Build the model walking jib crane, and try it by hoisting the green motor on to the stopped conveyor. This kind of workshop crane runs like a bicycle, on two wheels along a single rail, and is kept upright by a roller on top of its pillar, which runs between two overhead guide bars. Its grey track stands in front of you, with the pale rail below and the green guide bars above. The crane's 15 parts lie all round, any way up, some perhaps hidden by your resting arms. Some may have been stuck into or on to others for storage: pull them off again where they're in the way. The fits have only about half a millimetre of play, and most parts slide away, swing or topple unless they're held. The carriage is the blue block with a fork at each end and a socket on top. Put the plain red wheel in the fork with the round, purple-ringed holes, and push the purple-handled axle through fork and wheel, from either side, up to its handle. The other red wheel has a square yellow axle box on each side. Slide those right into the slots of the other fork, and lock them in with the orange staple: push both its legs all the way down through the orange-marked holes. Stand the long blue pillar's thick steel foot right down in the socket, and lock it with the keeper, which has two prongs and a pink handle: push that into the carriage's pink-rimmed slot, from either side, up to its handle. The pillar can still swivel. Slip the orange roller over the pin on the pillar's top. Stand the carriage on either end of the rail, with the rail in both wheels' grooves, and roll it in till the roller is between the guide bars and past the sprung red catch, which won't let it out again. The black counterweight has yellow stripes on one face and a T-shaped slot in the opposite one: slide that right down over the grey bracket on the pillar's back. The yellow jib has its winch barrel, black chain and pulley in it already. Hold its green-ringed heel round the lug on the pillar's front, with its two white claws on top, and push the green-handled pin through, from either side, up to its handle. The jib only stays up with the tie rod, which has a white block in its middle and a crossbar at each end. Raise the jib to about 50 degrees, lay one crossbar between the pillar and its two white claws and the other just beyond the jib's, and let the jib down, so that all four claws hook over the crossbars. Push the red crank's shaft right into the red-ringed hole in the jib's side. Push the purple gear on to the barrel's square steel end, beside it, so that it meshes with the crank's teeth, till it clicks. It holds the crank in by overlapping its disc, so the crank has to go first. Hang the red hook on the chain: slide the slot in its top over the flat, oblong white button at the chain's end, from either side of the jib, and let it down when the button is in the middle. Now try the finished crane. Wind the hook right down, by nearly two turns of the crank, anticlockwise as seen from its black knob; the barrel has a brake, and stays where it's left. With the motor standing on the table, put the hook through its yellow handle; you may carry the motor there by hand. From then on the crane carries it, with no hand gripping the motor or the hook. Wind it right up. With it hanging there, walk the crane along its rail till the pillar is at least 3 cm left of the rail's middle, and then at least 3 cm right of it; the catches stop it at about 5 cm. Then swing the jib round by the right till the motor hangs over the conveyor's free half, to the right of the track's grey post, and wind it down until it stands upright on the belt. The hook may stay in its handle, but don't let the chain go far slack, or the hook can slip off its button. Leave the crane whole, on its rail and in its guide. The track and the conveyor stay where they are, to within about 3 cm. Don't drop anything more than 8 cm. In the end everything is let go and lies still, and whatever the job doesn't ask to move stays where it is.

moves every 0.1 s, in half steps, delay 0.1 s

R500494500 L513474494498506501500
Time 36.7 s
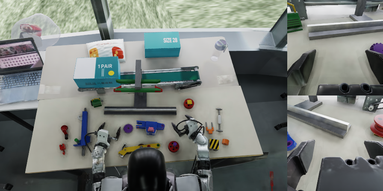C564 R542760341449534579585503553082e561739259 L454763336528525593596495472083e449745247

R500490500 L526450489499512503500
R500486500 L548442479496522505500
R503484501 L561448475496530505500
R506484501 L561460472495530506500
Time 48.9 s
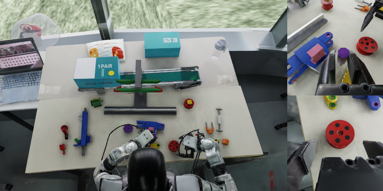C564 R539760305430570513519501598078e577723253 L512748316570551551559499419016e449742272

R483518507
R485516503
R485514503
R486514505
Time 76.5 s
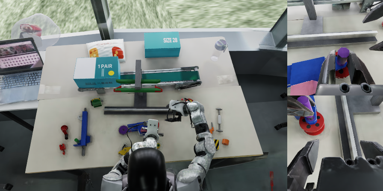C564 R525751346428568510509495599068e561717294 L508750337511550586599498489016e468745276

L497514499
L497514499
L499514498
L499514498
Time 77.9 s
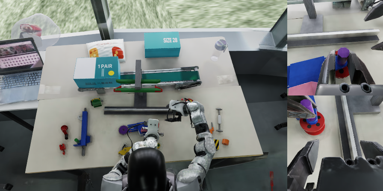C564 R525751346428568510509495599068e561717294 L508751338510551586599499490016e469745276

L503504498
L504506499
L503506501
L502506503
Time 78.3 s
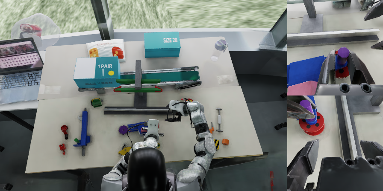C564 R525751346428568510509495599068e561717294 L509752338510551586599499490016e469745276

L499506503
L497506502
L497504499
L498506497
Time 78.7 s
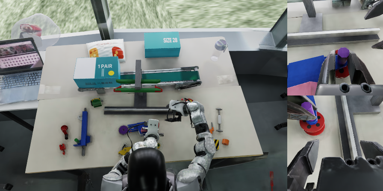C564 R525751346428568510509495599068e561717294 L509752338510551585599498489016e469745276

L499506496
L502506496
L502506499
L500506500
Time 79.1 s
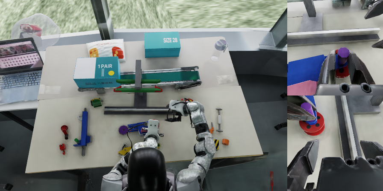C564 R525751346428568510509495599068e561717294 L509753337510550586599499490016e469745275

L498506501
L498506501
L498506501
L498506501
L500506500
L500506500
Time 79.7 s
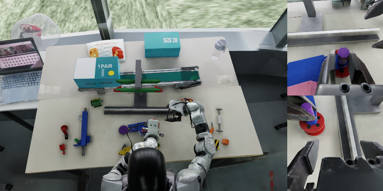C564 R525751346428568510509495599068e561717294 L509753338510550586599498490016e468745275

L499506498
L499506498
L499506498
L499506498
L499506498
L499506498
L499506498
L500500500500500500490
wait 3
L500500500500500500514
L500498500500500500514
L500496500500500500511
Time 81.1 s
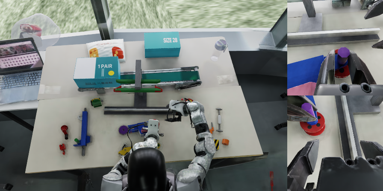C564 R525751346428568510509495599068e561717294 L509753338510551586599499489027e468745275

L501492502
L501490502
L501490502
L501490502
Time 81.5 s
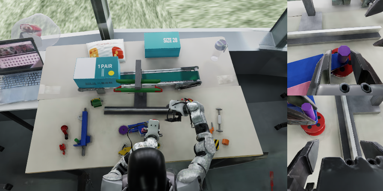C564 R525751346428568510509495599068e561717294 L509753338510551585599499489028e468745275

L501490502
L499490503
L501490502
L501490502
L501490502
L501490502
L501492502
L501492502
L501492502
L501492502
L501492502
L501492502
L501494502
L501496502
L501496502
L501496502
L501496502
L501496502
L501496502
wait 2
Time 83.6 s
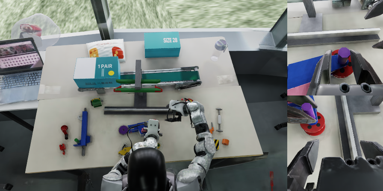C564 R525751346428568510509495599068e562717293 L509752338510550586599499489028e469744277

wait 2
R515490504501514504500 L500474507
R528480509503528508500 L500448514
R531474510502534510500 L487436524496506491500
R527472511502532510500 L472440529491510484500
R523476508503526508500 L466452528490512482500
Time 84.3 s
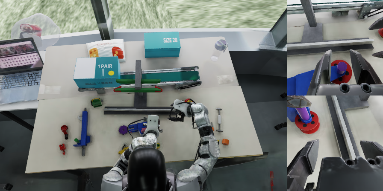C564 R530749347429566522524494597068e565717290 L508743341513550586599495488028e470742281

R527480511504528509500 L460462530487516477500
R534482510504534509500 L451468531485520471500
R541486513504540512500 L452472529483522465500
R541486513505540511500 L457476522481522462500
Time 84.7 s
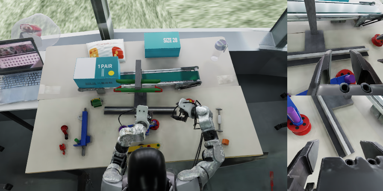C564 R536746349432563537542494590068e569717286 L501735347529552580596480479028e465738287

R542492515505540511500 L467480516481524462500
R545494515504540509500 L469482512481524462500
R545500515504540509512 L475486503484524463539
R546504514504542509512 L477486499484522463539
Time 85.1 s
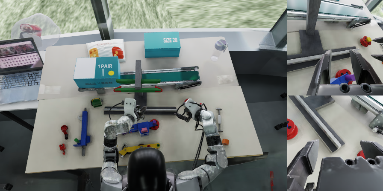C564 R543746351439559553563495578071e572719281 L495732350551551569585457470036e457734290

R546510514505542511506 L483488493484522463525
R544514514505540511500 L486490490484522463506
R544520514504540509500 L493496483484522463500e462488490
R546524514504540509500 L496498476484522463500e464492486
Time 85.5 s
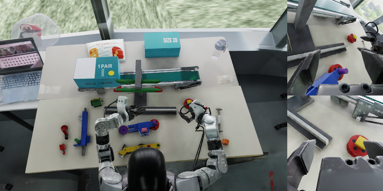C564 R551749354451555568580497560079e572723277 L493731348570544557569437465067e451732289

R544530514504538509500 L504504471485520464500
R541532513503534508500 L508506470487518467500
R536528509503530505500 L505506472490514475500
R527524511501520502500 L501504480492510481500
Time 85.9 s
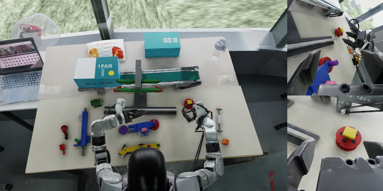C564 R557754356466550579592500540079e569727276 L495732342585532543548420463067e447732286

R516522513501512502500 L499504484494508485500
R512520514500508500500 L498504487495506486500
R505518511499506498500 L498504490495504489500
R504518509 L499502491495504489500e486498490
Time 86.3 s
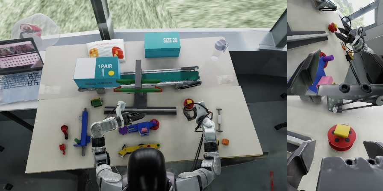C564 R559756359470549582594502534079e567729277 L496733339589526538540416464067e447733285

R504518509499504498500 L500502490495504489500e486498490
R504518509 L499502488495506489500
R501514504 L498498494496502491500
R500510500 L494498499
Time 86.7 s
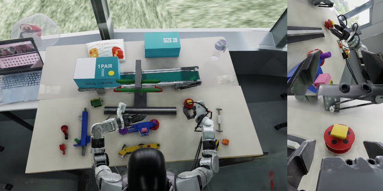C564 R559758361471549582595502532079e566729279 L497734337591523534535413464067e446734284

R499508498 L494498502
R498506497 L494496502
R498506497 L494496502
R498506497 L494496502
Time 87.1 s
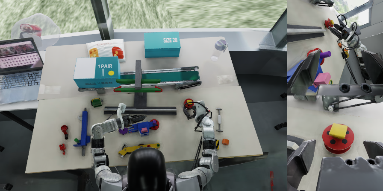C564 R560758361472549582595502531079e566729279 L497734337591523534535413465067e446734283

R498506497 L494494502
R498506497 L494494502
R498506497 L494494502
R498506497 L494494502
R498506497 L494494502
R498506497 L494494502
R498506497 L494494502
R498506497 L494494502
R499504498 L494494502
L494494502
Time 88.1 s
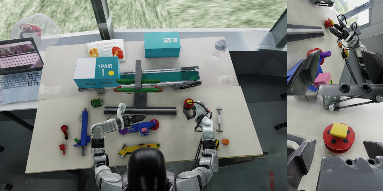C564 R559759361472550582595501532079e566729279 L497734337591522534534413465067e446734283

L495496503
L495500503
L497500502
L497500502
